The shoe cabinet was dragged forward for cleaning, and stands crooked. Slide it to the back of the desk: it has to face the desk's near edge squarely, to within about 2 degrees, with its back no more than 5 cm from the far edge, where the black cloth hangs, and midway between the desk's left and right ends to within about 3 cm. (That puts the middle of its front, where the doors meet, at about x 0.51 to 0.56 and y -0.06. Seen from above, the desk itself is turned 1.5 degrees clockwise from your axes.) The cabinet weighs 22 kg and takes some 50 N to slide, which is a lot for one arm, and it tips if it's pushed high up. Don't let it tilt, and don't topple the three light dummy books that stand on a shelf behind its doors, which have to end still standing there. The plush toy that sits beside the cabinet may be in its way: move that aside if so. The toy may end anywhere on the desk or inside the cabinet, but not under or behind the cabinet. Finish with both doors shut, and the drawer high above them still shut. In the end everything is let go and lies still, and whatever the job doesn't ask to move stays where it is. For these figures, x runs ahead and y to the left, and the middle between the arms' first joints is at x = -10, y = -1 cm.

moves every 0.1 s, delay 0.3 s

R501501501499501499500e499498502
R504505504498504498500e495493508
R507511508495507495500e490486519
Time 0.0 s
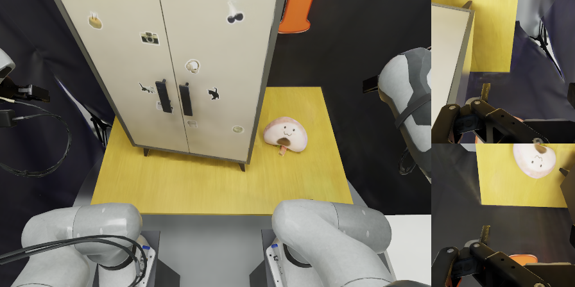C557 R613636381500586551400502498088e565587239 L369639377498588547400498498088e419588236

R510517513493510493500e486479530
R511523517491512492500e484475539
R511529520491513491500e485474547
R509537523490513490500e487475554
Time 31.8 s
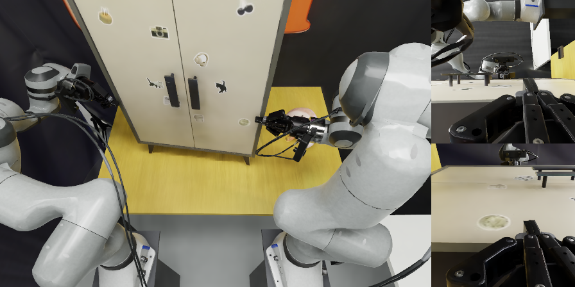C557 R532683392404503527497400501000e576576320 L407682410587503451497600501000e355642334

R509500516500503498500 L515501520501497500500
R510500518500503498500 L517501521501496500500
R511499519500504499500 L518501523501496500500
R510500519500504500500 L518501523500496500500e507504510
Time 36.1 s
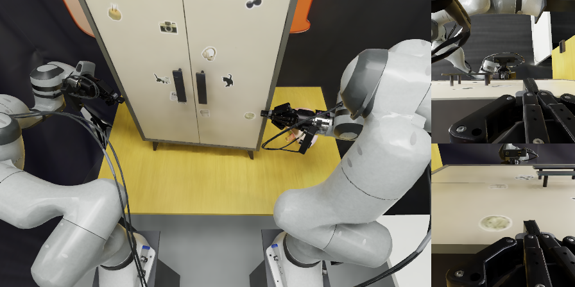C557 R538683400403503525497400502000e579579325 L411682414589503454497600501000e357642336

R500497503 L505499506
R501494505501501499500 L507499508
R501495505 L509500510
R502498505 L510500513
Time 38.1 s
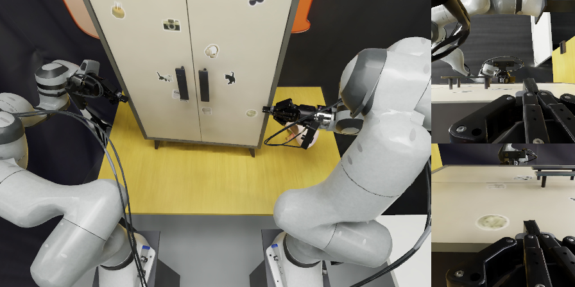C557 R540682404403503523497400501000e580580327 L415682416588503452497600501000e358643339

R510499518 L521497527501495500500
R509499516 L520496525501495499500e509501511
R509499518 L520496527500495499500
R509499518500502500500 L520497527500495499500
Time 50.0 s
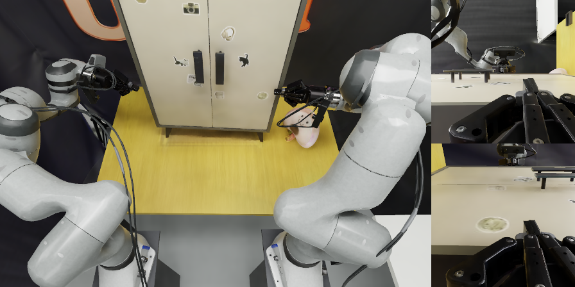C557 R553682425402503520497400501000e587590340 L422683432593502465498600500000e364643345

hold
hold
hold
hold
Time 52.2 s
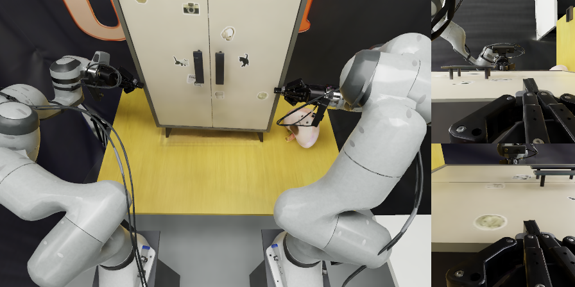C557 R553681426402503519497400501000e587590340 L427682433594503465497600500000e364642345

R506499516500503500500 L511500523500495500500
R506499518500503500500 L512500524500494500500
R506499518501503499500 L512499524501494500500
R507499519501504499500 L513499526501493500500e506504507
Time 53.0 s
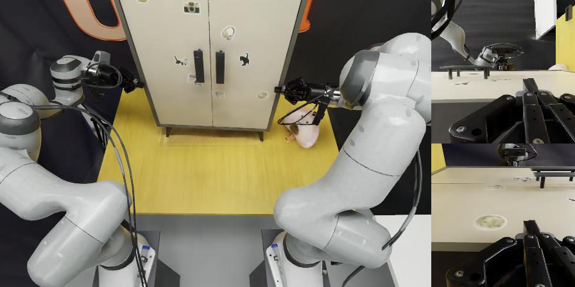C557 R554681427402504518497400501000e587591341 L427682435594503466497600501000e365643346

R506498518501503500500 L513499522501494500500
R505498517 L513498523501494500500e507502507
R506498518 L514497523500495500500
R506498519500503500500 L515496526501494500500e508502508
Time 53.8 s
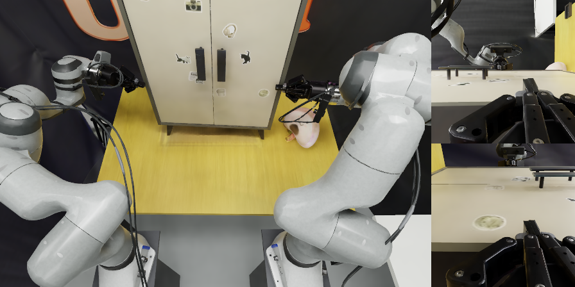C557 R555681430402503517497400501000e588593342 L427683438595504470496600500000e365644346

R499503497 L504500497
R499503497 L496502495
R499503498 L496500499
hold
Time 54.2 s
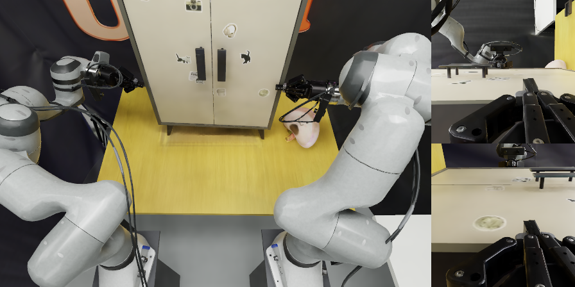C557 R555681430402503517497400502000e588593342 L427684435594504467496600500000e364644345

L502500499
hold
hold
hold
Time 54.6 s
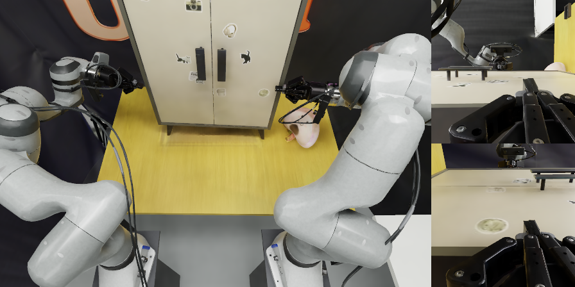C557 R555682429402503518497400502000e588593342 L426684435594503467496600500000e364644345

hold
hold
hold
hold
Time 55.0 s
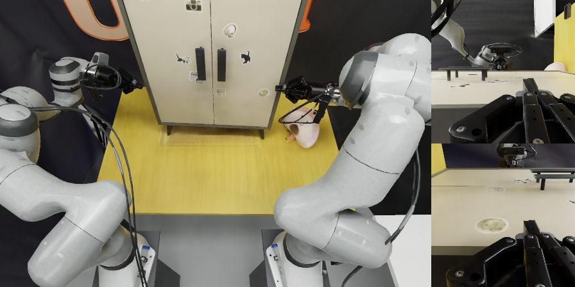C557 R555682429402503518497400501000e588593342 L426684435594503467496600500000e364643345

hold
R501499500 L502499502
L504498504500498500500
R500500500 L507496505
L507496504501498499500
L506496504501498499500
L505497504
L503497502
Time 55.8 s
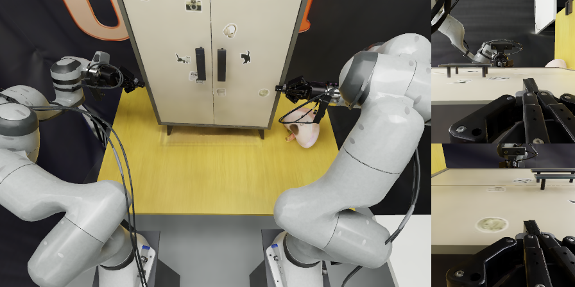C557 R555682429402503517497400501000e588593342 L428683436595503470497600501000e364643345

L502498503
R500501502500502500500 L502500505
R500502504501504499500 L503500508
R500502505501503499500 L505501510
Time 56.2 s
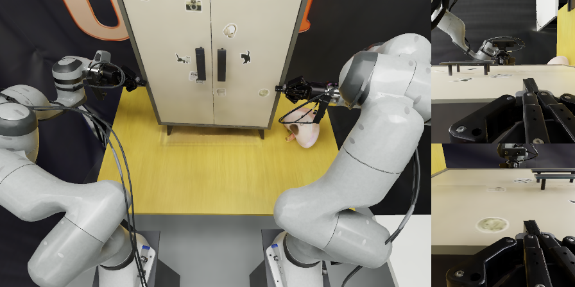C557 R555682429402503517497400501000e588593342 L429682437596503471497600501000e364642345

R501501505 L506501513
R502500508 L507501514
R503500510 L507501516500496500500
R503501512 L508501517501496500500
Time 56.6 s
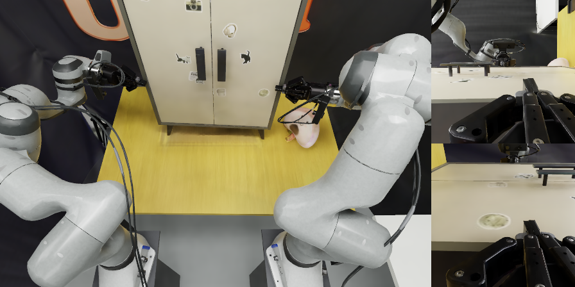C557 R555683430402504521496400501000e588593342 L429682437595503469497600501000e365643346

R504500513 L509501519501496501500
R504500515 L509501520500496501500
R505500516 L510501521500495501500
R505499517500503499500 L511499522500494500500
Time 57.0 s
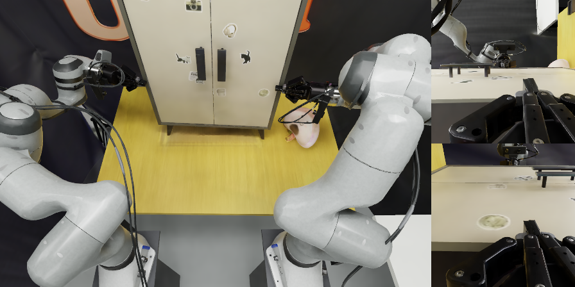C557 R555682430402503519497400501000e588594343 L429682437595503468497600501000e365643346

R505498517500503499500 L511497522500494500500e505502505
R506498518500503499500 L512497523501494500500
R506499519500503499500 L512496526501494500500e507502507
R506498520500504500500 L513496524500495500500
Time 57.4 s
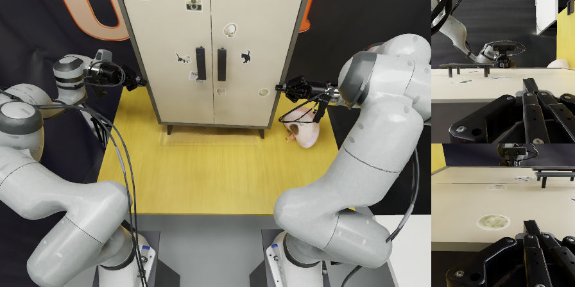C557 R555682431402503518497400501000e589594343 L429682437595503468497600500000e366643347

R505500519500503500500 L512498523500494500500
R504500516 L511499521500494499500
R504501516 L511499523500494499500e506504506
R505500518500504499500 L512499523501494500500
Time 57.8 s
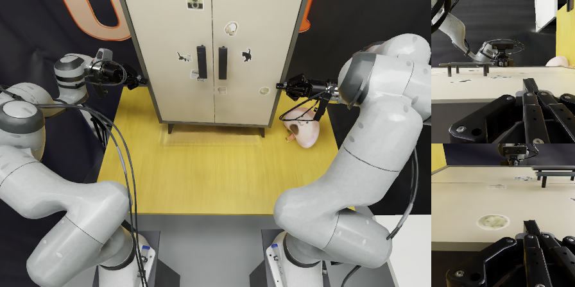C557 R556682433402503518497400501000e589595344 L430682439595504469496600501000e367643348

R505499519500504499500 L512499523501494500500
R505499518500503499500 L512500522500494500500
R505499518 L512500520500495500500
R505500518 L512500521500495500500e506503506
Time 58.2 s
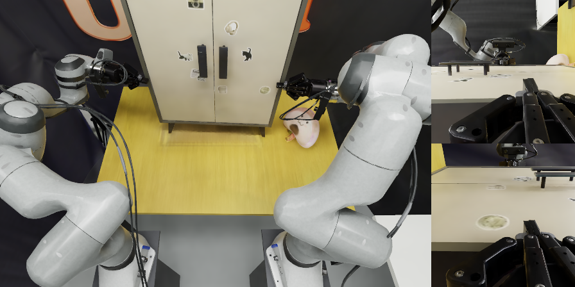C557 R557682434402503518497400501000e589596345 L431683441596503471497600501000e367643348

R505500519500504499500 L512500521500495500500
R505500519500504499500 L512500521500494500500
R504499518500503499500 L511498521500494500500
R505499520500503499500 L512497522500494500500e505502504
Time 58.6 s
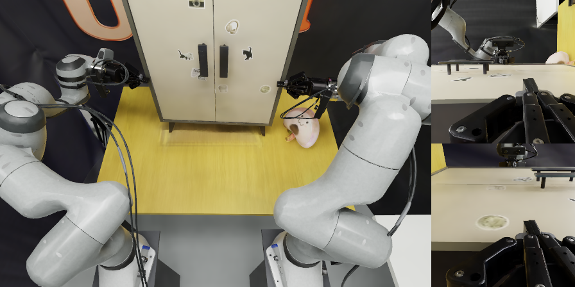C557 R557682436402503517497400501000e590597345 L432683442596503472497600501000e367643348

R505499521500503499500e502506505 L512497522500494500500
R505499522500503499500 L513497522501494500500
R507498530500504498500e502509507 L514495525501494499500e506502506
R504497522 L515494526501494500500e507503507
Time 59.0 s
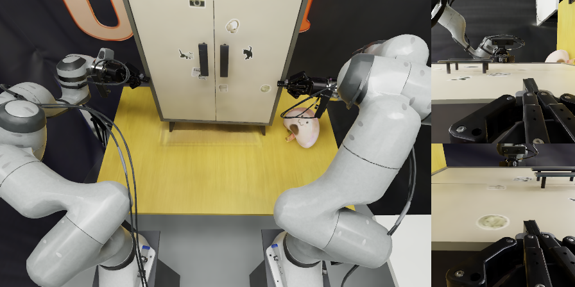C557 R557682434401502517498400501000e590598346 L432683442596503473496600500000e367643348

R502499519500504500500 L516495521500496500500
R501501515500503500500 L516493527501494500500e507503507
R501501515500503500500 L517494519
R501501514500503500500 L515493522501496500500e507505507
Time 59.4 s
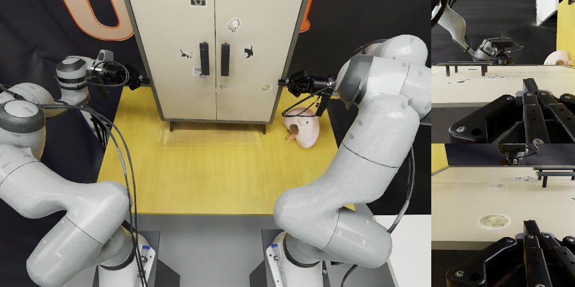C557 R559683438402504517496400501000e590599347 L431684444597503476497600500000e367643348

R501501514500504499500 L516494518
R500500500500500500500 L500500500500500500500
L500500500500500500500
L494500497
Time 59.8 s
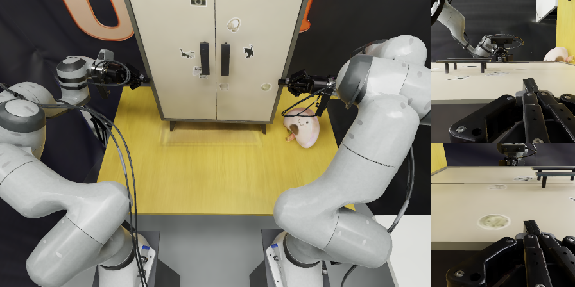C557 R559683438401503517497400501000e590599347 L431684444597503477497600501000e367642348

L498499496
L500499497
hold
hold
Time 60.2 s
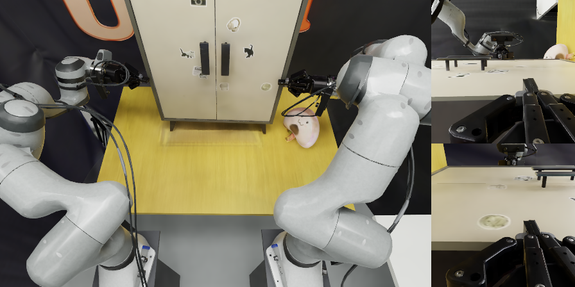C557 R559682438402503517497400501000e590599347 L430684443597503476497600501000e366642347

hold
L505496501
L509493501
L510493501
L507495501500499500500
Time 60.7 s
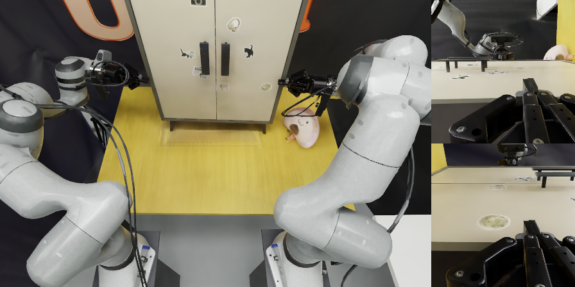C557 R559683438401503517497400501000e591599347 L431684443597503476497600501000e366641347

R499498502500502500500 L504498503
R498496503500503499500 L503499506
R499496506 L504499509
R501497508 L504499512
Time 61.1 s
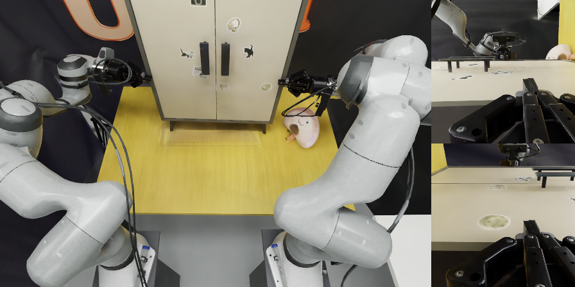C557 R559683438402503517497400501000e590599347 L434682443597503477497600501000e367640347

R502500511 L505500513
R503500513 L505500515
R504500515 L506500516500497500500
R504499516500503500500 L507500518500496500500
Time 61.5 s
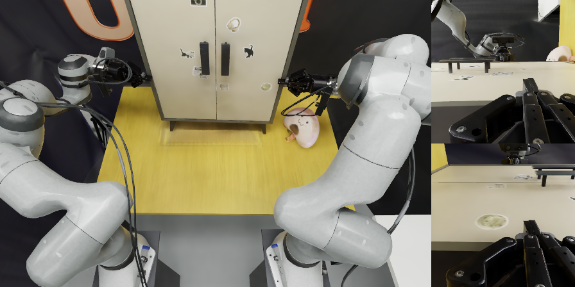C557 R558682438402504518496400501000e590598346 L434682443597503475497600501000e367641348

R505499518500504500500 L507500519500495500500
R505498519501504500500 L508498520500495501500
R505497519501504500500 L508498520500495501500
R505497519500504500500 L509498519501495500500
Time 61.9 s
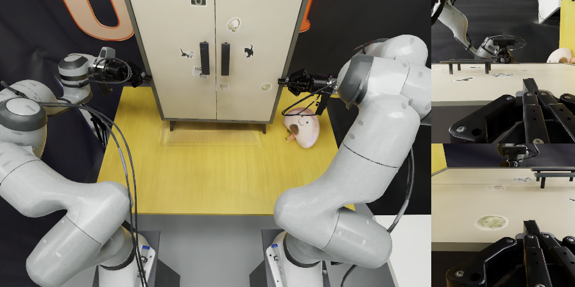C557 R559682439401503516497400501000e591599347 L434682444597503474497600500000e368642349

R505498519500504500500 L509498520501495500500e504503504
R506498521500504499500 L509498520500495500500
R505499521500503499500 L509498519500495500500
R505501520500503500500 L508500517500495500500
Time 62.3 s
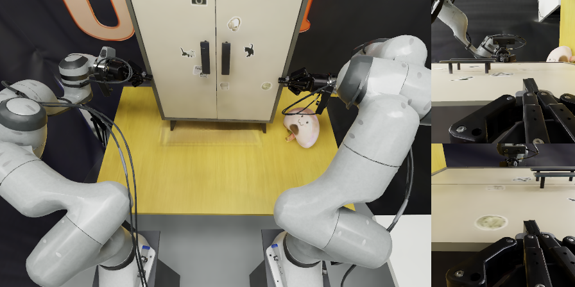C557 R559682440401503516497400501000e591600348 L435682445597503475497600501000e368642349

R504500519501503500500 L507500514500495500500
R504500520501504500500 L507500511500495500500
R505499522500504499500 L507500509501495501500
R506499523500504499500 L506500507501496501500
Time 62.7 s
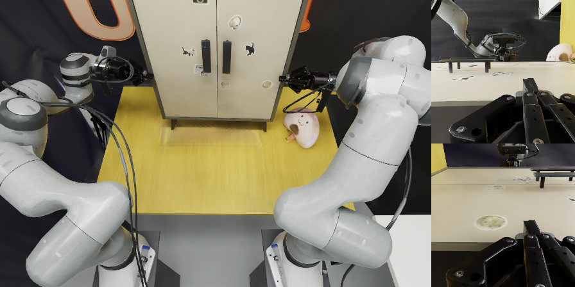C557 R560681442401502515498400501000e591602349 L435682446597503477497600500000e368641348

R506497525500503499500e501508506 L506500506500497500500
R506497525500503499500 L506500506500497499500
R505496526500504500500e501508506 L506499505500497500500
R506495527501504500500 L505499506500497500500
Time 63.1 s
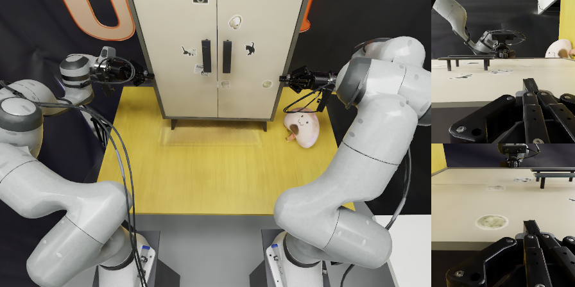C557 R560682442401503513497400501000e592603349 L436682446598503480497600500000e367640347

R506496528501505500500e501509507 L505499505500497500500
R506495528501504500500 L506498505500497500500
R504496525500504500500 L505498504500497500500
R504495523500504500500e500507505 L503497504
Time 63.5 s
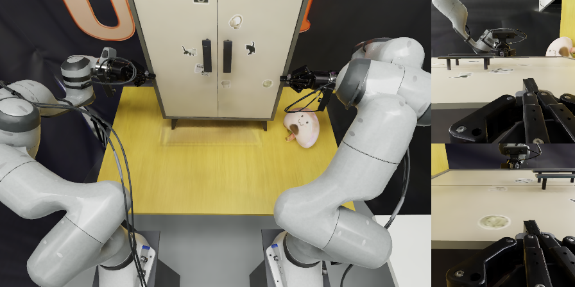C557 R562682444401504512496400501000e593605350 L438682446598503482497600500000e366639346

R504495524501503500500 L504497504500498499500
R504496524501504500500 L503498504
R502497520501504500500e499505504 L502498503
R502497520501505500500 L501499503
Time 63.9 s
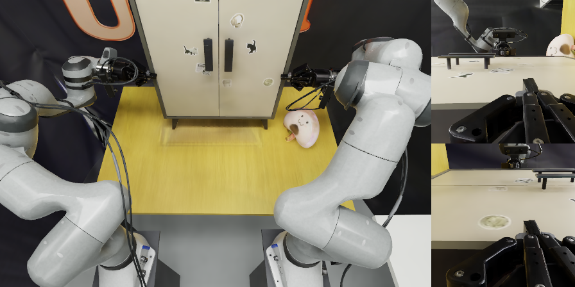C557 R563682446401504511496400501000e593607352 L439681446599503483497600500000e365638345

R501499519500505500500 L501499503
R501499518500505500500 L501499503
R501499518500505500500 L501499503
R501498518500505500500 L501499503
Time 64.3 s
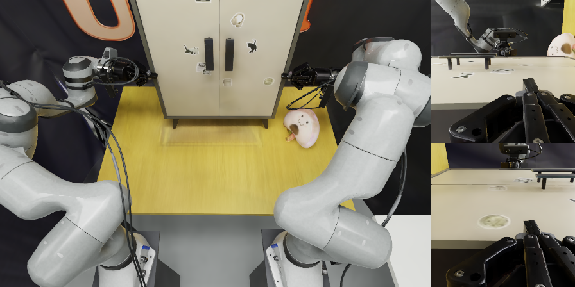C557 R563682447401503511497400501000e594608352 L439681446599503484497600500000e365638345

R501498518501505500500 L501499503
R501498518501505499500 L501499503
R501498518500505499500 L501499503
R501498518500505500500 L501499503
R501498518500505500500 L501499503
R501498518501505500500 L501499503
R501495507501505500500 L500499496501498500540
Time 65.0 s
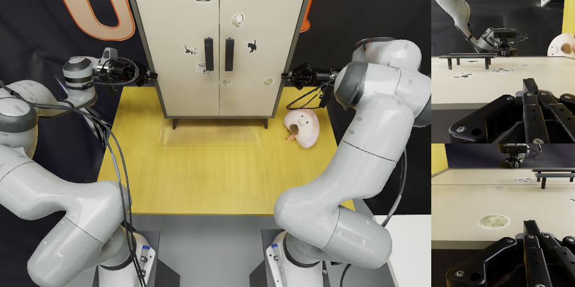C557 R563682447401503511497400501000e594608352 L439681446599503484497600500000e365638345

R501493495501506501500 L500499490501498500540
R502482484501507505500 L498498481500497500540
R502475474501505508500 L496497479500497500540
R501476473502505509500 L496497479500496500540
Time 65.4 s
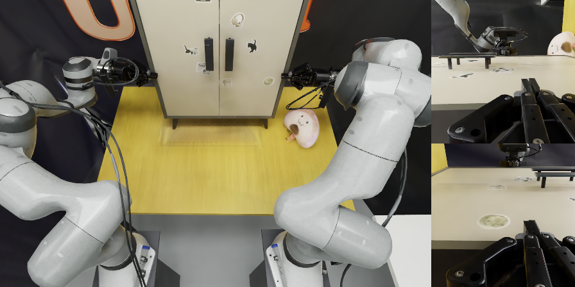C557 R563682447401503515497400501000e594605350 L439681445599503486497600501013e363636343

R500474480503506510500 L496496480500495500540
R499470484503507511500 L495496481500493500540
R501472487502506510500 L494495483500494500537
R501471488503506510500 L493495484500493500528
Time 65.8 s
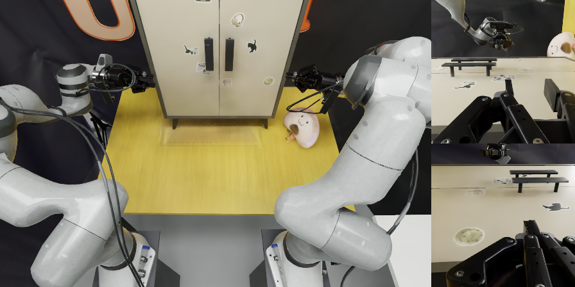C557 R564671437403490522510401498000e593597343 L437680437600503491497600500050e358629334

R501467490504507512500 L494495487500492500518e489489472
R500473491503506510500 L496496488500493500509e491492475
R501477493503505508500 L495495490500494500500
R501478496503505507500 L495496494500495500500
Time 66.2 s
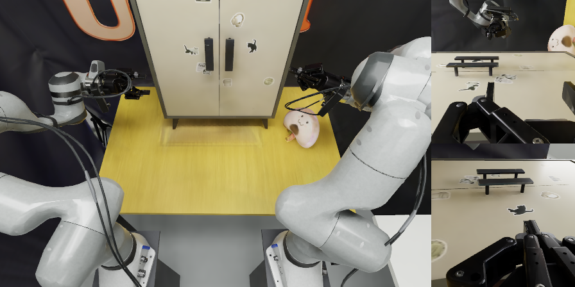C557 R564658432408473530526404492000e593591337 L434679431600503502497600499088e354623323

R501480496502505507500 L497496495501496500500
R501484496502504506500 L497496495501497500500
R501486497502503505500 L497497496500497500500
R501490498502502504500 L499497497
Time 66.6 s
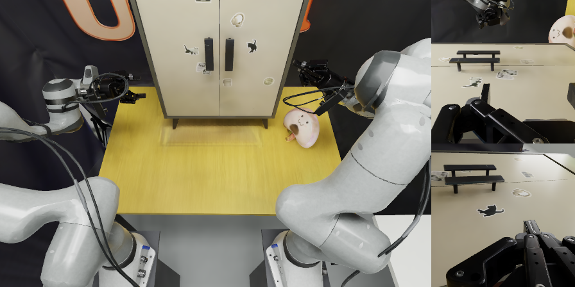C557 R565649429414463534535407487000e592588334 L432678428600503509497600500088e352620316

R500491498501502503500 L500498497500498500500
R501492499501502502500 L499498498500498500500
R501492499501502502500 L498498498500498500500
R501491499501502503500 L498497498501498500500
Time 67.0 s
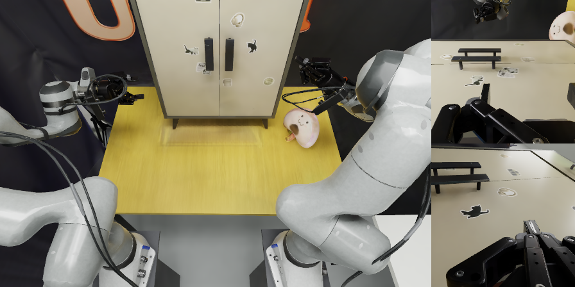C557 R565644428417457536540410483000e591586332 L431677426599503513497600499088e351619312

R500492498501502503500 L499498498
R500496499 L500498498
R501498500
hold
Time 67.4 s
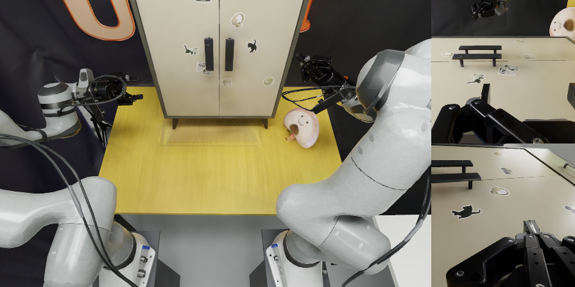C557 R565641428419454537542411482000e590585331 L430677426599503515497600500088e351618311

hold
hold
hold
hold
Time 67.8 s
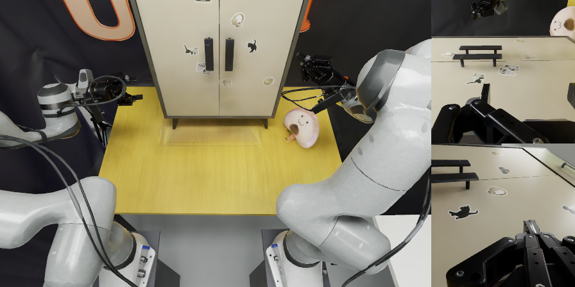C557 R565641428419454537542411481000e590585330 L430676426599503515497600500088e351618310

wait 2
R500500500500500500540
R500500500500500500540
R500500500500500500540
R500500500500500500540
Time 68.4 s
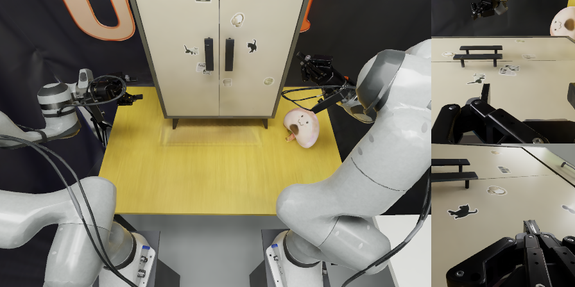C557 R566641428420453537542412481003e590585330 L430676426599503515497600500088e351618310

R500500500500500500540
R500500500500500500540
R500500500500500500540
R500500499500500500538
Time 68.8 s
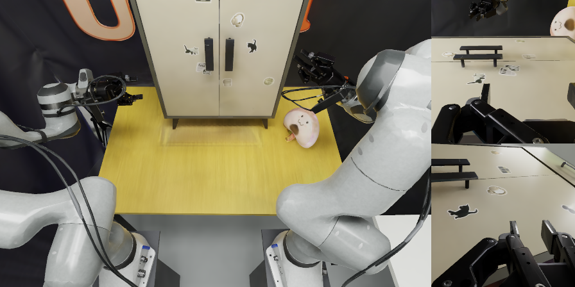C557 R566641428420453537543412481041e590585330 L430676426599503515497600500088e351618310

R500500499500500500529
R500500500500500500520
R500500500500500500510
hold
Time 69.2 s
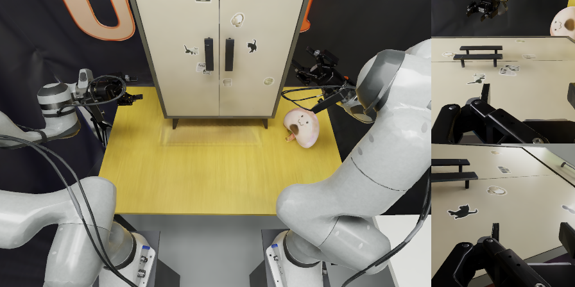C557 R566641428420453537543412481078e590585330 L430676426599503515497600500088e351618310

hold
hold
hold
hold
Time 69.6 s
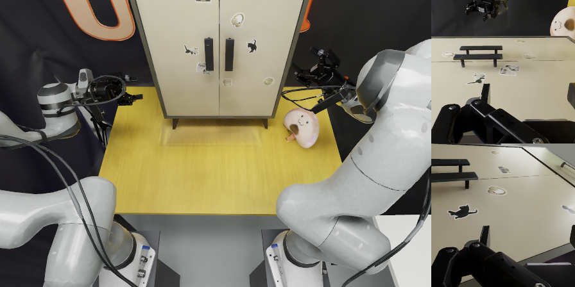C557 R566641428420453537543412481088e590585330 L430676425599503515497600500088e351618310

hold
hold
hold
hold
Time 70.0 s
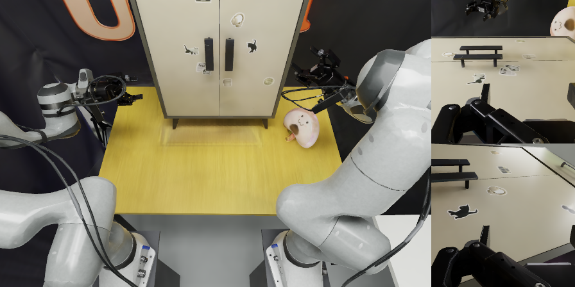C557 R566641428420453537543412481088e590585330 L430676425599503515497600500088e351618310

hold
hold
hold
hold
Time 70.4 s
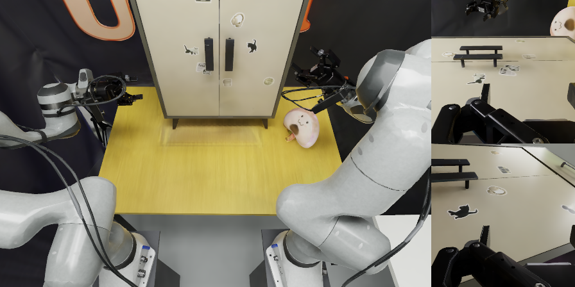C557 R566641428420453537543412481088e590585330 L430676425599503515497600500088e351618310

hold
hold
hold
hold
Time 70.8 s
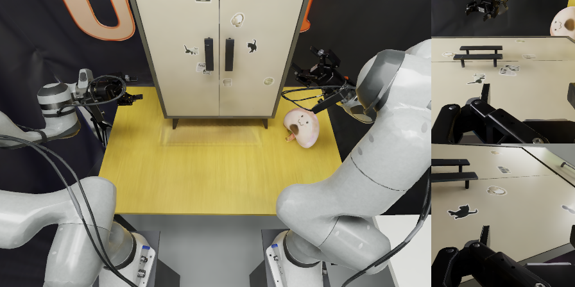C557 R566641428420453537543412481088e590585330 L430676425599503515497600500088e351618310

done
